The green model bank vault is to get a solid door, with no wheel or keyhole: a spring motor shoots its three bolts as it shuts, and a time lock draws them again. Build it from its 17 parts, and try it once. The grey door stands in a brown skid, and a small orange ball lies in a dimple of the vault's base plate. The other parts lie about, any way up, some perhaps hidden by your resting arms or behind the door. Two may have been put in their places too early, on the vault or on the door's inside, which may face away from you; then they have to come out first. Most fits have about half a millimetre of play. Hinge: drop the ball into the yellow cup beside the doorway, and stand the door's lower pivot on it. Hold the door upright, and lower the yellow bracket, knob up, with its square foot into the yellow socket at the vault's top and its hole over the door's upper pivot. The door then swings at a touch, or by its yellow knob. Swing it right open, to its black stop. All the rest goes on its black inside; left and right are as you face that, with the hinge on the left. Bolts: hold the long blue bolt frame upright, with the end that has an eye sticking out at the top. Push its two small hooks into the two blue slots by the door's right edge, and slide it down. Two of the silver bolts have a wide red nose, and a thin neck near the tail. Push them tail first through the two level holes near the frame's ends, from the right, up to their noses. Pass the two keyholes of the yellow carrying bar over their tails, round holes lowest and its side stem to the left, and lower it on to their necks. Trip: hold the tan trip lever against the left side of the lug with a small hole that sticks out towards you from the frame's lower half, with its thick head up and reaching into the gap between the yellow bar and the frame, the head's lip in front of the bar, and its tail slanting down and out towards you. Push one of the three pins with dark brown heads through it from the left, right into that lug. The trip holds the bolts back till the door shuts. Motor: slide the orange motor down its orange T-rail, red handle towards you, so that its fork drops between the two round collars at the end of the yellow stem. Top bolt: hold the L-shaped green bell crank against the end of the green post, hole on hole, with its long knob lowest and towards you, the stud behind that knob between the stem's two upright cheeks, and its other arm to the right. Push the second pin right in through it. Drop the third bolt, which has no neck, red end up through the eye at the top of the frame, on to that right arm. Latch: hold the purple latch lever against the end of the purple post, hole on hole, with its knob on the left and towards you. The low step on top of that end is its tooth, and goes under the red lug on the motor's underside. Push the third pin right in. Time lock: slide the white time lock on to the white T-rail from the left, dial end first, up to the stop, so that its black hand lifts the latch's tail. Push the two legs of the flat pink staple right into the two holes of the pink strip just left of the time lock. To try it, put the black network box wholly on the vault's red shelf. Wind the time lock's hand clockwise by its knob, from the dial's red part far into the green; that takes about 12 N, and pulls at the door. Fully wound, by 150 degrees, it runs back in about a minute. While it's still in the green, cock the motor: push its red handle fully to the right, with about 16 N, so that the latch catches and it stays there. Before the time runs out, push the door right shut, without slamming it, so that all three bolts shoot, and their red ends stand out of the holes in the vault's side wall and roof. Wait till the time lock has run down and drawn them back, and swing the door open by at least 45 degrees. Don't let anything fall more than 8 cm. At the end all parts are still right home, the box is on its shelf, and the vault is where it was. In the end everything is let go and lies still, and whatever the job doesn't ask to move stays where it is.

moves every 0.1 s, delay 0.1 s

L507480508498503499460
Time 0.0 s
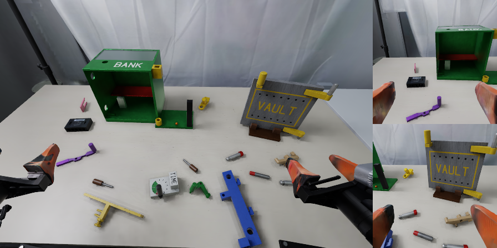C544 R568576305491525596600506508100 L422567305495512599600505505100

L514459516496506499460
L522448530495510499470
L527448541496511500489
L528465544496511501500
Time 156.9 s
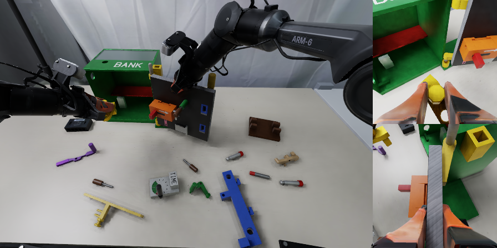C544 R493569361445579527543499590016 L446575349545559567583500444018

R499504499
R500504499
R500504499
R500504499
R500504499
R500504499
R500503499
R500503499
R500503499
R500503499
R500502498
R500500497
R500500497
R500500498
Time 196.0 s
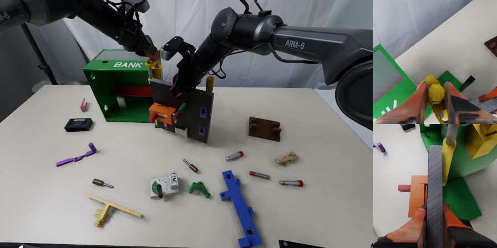C544 R492572361446580526542499591016 L478551380550569551569503428018

L499508501
L499507501
L500507501
L500508501
L499507501
L500507501
L499507501
L499507501
L499507501
L499507501
L499508501
L499507501
L500507501
L500507501
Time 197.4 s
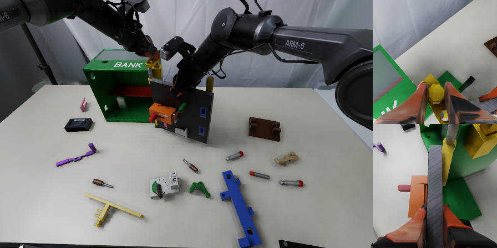C544 R492572361446580526542499591016 L478551380551569551569503427018

L499504501
L498501501498500502490
L498502501
L498502502
L499501502
L500501502500499500490
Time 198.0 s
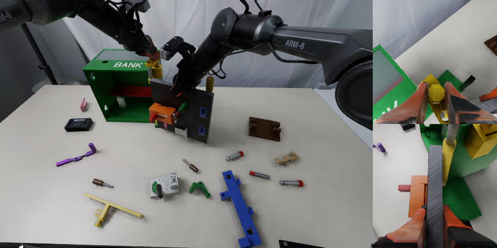C544 R492572361446580526542499591016 L478551381550570550568504427018

L500501500
L501501500500500500490
L502500498
L502500497
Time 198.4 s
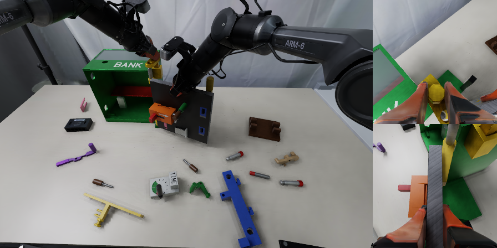C544 R492572361446580526542499591016 L478552381550570551569504427018

L500500497499500500490
L498500497
L497500496
L497501496
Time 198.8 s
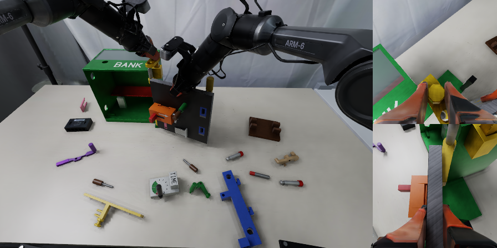C544 R492572361446580526542499591016 L478552381550570551569504427018

L497500497
L496500497
L496500498
L495500500
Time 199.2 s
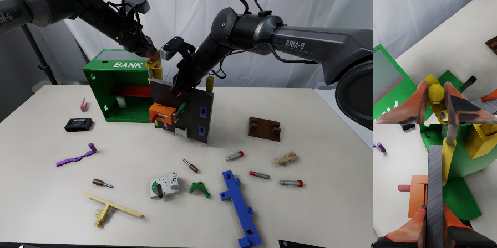C544 R492572361446580526542499591016 L478552381550570551569504427018

L497500500
L499499500
L500502499
L501505498
L500505498
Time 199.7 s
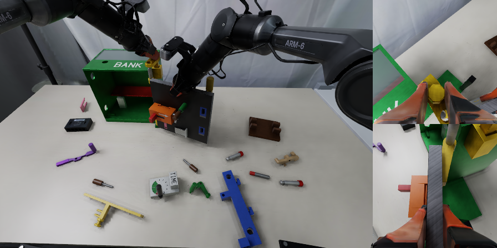C544 R492572361446580526542499591016 L478551381550570551568503427018

L500504498
L500504498
L500504498
L500504498
L500504498
L500504498
L500504498
L500504498
L500504498
L500503499
L500504499
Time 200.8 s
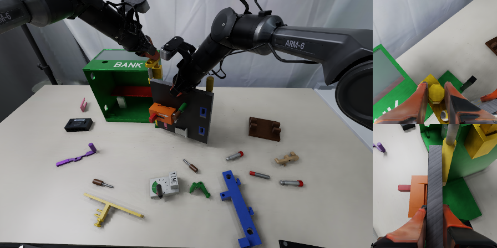C544 R492572361446580526542499591016 L478552381550570551569504427018

L500503498
L500504498
L499504499
L498503500
L498503501
L498504500
L499505500
L499506500
L499507500
L500509500
L501511499
L501511499
L500510498
L499508498
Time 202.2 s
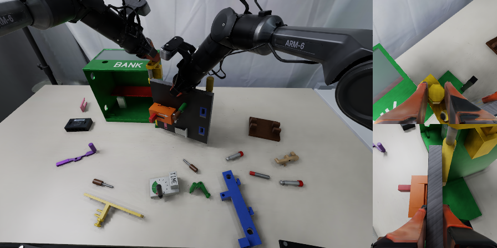C544 R492572361446580526542499591016 L478553381550569552569504427018

L499506498
L500506498
L500506497
L499506498
L499506498
L500506498
L500506498
L499506498
L499506498
L500506498
L500506498
L500506498
L499506498
L499506498
R502501500 L500506498
R504502501501501500490 L500506498
R504502500 L500506498
R502501500 L500506498
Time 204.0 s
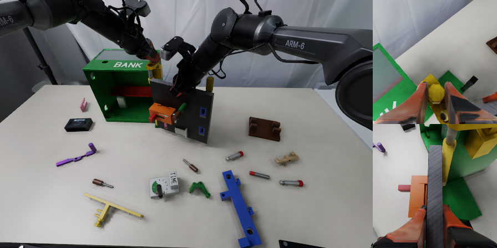C544 R492572361446580526543499590016 L478553381550569552569504428018

R502501500 L500505498
R502501500 L500505498
R502501500 L500505498
R502501500 L500505498
R502501500 L500505498
R502501500 L499505498
R502501500 L499504498
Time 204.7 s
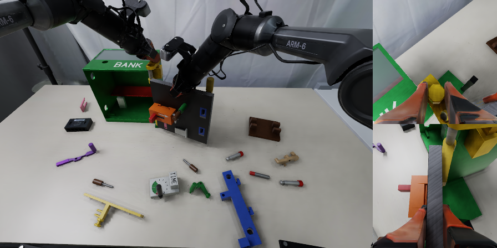C544 R492572361446580526543499590016 L478553381550569552569504428018

R502501501 L499504499
R502501501 L499504499
L499504499
L499504499
L499504499
L500504499
L500504499
L499504499
L499504499
R501501499 L499504499
R500501497501500500490 L500504499
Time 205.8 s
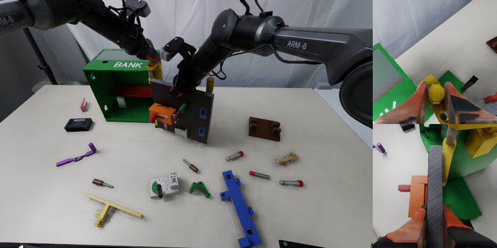C544 R492572361446580527543499590016 L478554381550569552569504427018

R500501497 L500504499
R500501498 L499503499
L499503499
L499503499
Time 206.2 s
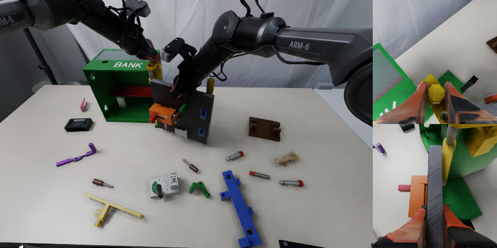C544 R492572360445579527543499590016 L478554381550569552569504427018

L499503499
L499503499
L500503499
L499503499
L499503499
L500503499
L500503499
L499503499
L499503499
L500503499
L500503499
R501500501500499501490 L499503499
R503501503499500501490 L500503499
R503500502 L499503499
R503500502 L499503499
R502500502 L499503499
R502500502 L500503499
R502500502 L500503499
R502500502 L500503499
R502500502 L500503499
R502500502 L500503499
R502500502 L500503499
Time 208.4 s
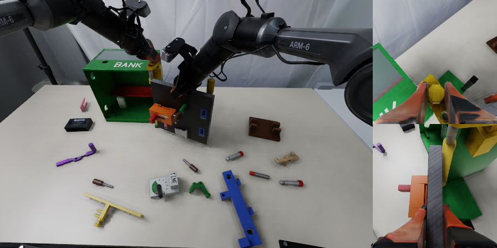C544 R492572360445579527543499590016 L478554381550569552569504427018

L499503499
L500502499
L500502499
L500502499
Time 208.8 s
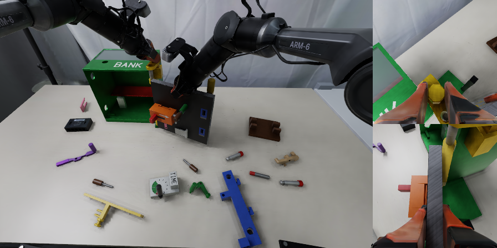C544 R493572361445579527542499591016 L478554381550569552569504428018

L499502499
L499502499
L500502499
R500499502 L500502499
R500499503498500499490 L500502499
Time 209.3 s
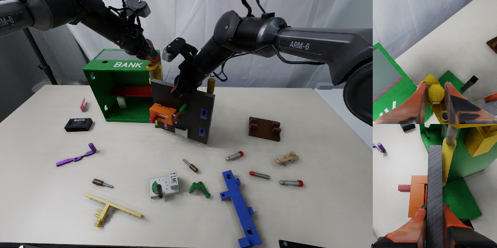C544 R493572361445579527542499591016 L478554381550569552569504428018

R500499502 L500502499
L499502499
L500502499
L500502499
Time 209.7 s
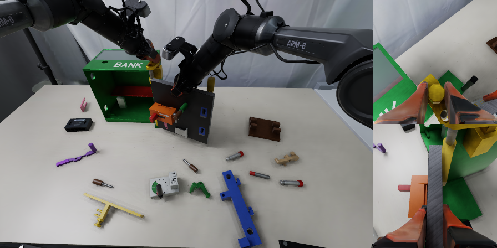C544 R493572361445580525542501591016 L478554381550569552569504428018

L500502499
L500502499
L500502499
L499502499
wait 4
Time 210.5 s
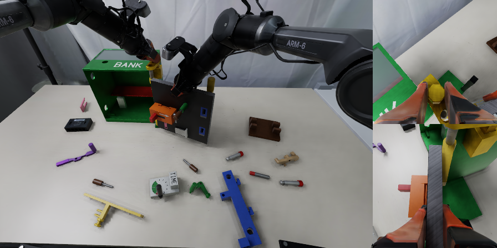C544 R493572361445580525542501591016 L478554381550569552569504428018

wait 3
R498500499501500500490
R495499497502500499490
R496499497
R496500498
R497500498
R497499499
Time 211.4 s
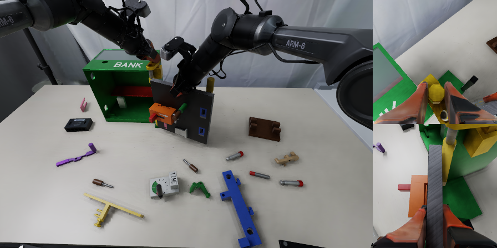C544 R492572361446580526544500590016 L478554381550569552569504428018

R497500499
R497500498
R497499499
R497500499
R497500499
R497500499
R497500498
R497500499
R497500499
R498500499
R498500499
R498500499 L501495502
R498499499 L502488504
R498499499 L502485504
R498500499 L502483503
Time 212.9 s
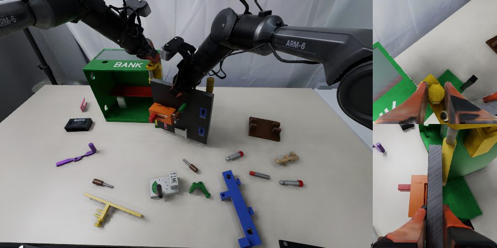C544 R492572361447580526544500590016 L478554381550571550569503427018

L500480503
L499478503503499499490
L499478503504499499490
L499478503505499498490
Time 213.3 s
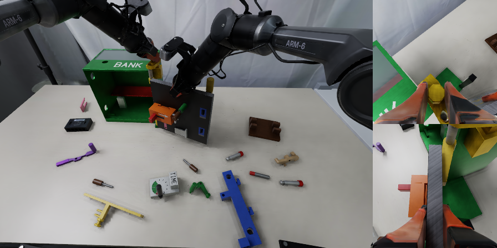C544 R492572361447580526544499590016 L478554382549573548569501427018

L499478503505499498490
L499478503505499498490
L499478503505499498490
L499478503505499498490
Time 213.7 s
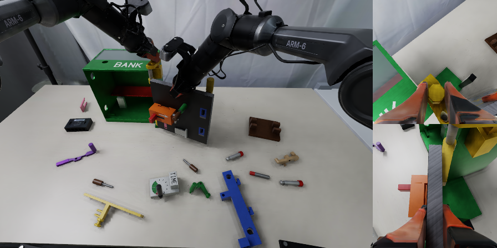C544 R492572361447580526543499590016 L478554382549573547569501427018

L499478503505499498490
L499479502506499498490
L499479502506499498490
L499480503506499499490
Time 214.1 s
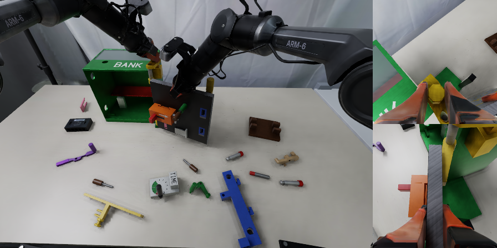C544 R492572361447580526543499590016 L478554382549573547569501427018

L499480503506499499490
L499479502506499498490
L499479502506499498490
L499480503506499499490
L499480503506499499490
L500500500500500500490
hold
L500498500
L500498500
hold
L500498500
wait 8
L499499499503500500490
L498499497505499499490
L498499497504500499490
L499499498
L500501498
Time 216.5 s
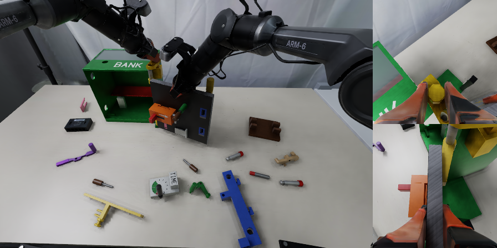C544 R492572361447580526543499590016 L478554382550571550570502428018

L501503497
L501503497
L501504497
L501504497
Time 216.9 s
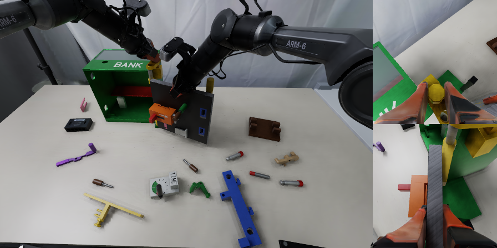C544 R492572361447580527543499590016 L478554382550570551570503429018

L501504497
L501504497
L501504497
L501504497
L501504497
L501504497
L501504497
L501504497
L501504497
L501504497
L501504497
L501504497
L501504497
L501504497
R502500501 L501504497
R503500503499500501490 L501504497
R503500502 L501504497
R502500502 L501504497
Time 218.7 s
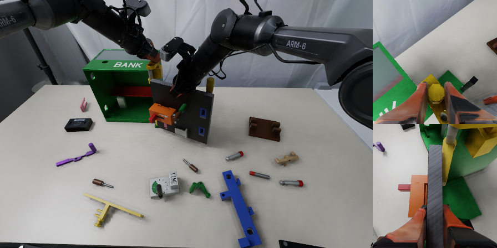C544 R492572361446580526542499591016 L478554382550570551570503429018

R502500502 L501504497
R502500501 L501504497
R502500501 L501504497
R502500501 L501504497
R502500501 L501504497
R502500502 L501504497
R502500501 L501504497
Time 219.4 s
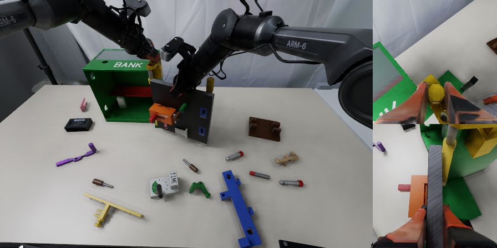C544 R492572361446580526542499591016 L478554382550570551570503429018

R502500501 L501504497
R502500501 L501504497
L501504497
R502500501 L501504497
R502500501 L501504497
L501504497
R502500500 L501504497
R502501500 L501504497
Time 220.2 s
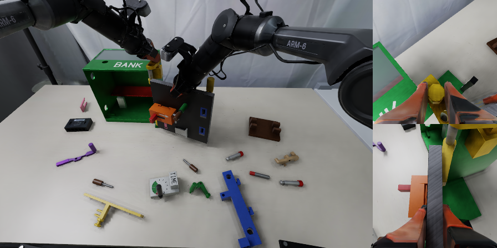C544 R492572361446580526541499591016 L478554382550570551570503429018

R502501500 L501504497
R502501500 L501504497
R502501500 L501504497
R502501500 L501504497
R502501500 L501504497
R502501500 L501504497
R502501500 L501504497
R502501500 L501504497
R502501500 L501504497
L501504497
L501504497
L501504497
L501504497
L501504497
L501504497
